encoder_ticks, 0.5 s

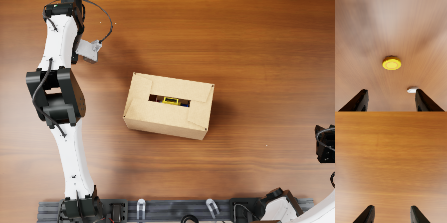R joints -63 52 44 -53 -44 -52, 199 -374 191, 77 2 -64, 2 -100 -1, 35. L joints 6 146 131 -73 -26 96, 488 374 51, -2 44 -90, -100 -1 2, 46. Camera 29 37 896, 30 -1 -95, -1 -100 0
1334,2639,2546,1441,1551,1453,35,2116,3704,3535,1217,1747,3136,46

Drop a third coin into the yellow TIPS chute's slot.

1334,2639,2546,1441,1551,1453,36,2119,3695,3462,1291,1747,3137,47
